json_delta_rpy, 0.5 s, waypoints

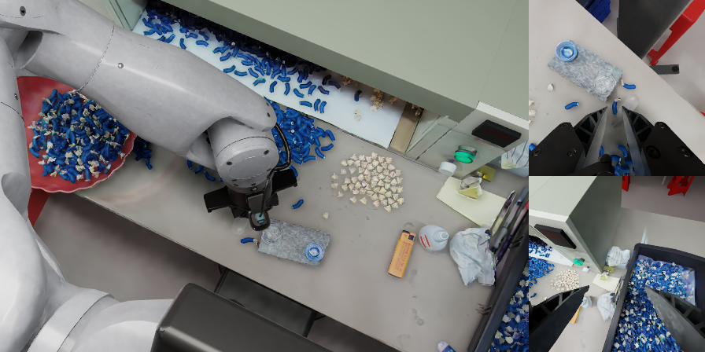R 352 -303 243, 54 14 -83, 26 -97 0, 82. L 207 90 39, -19 -17 -97, -68 73 0, 21. Camera 99 21 914, 19 9 -98, 43 -90 0

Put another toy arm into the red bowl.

{"left": {"position": {"x": -1.8, "y": -3.6, "z": -22.4}, "rotation": {"roll": -0.1, "pitch": 0.0, "yaw": 0.0}}}
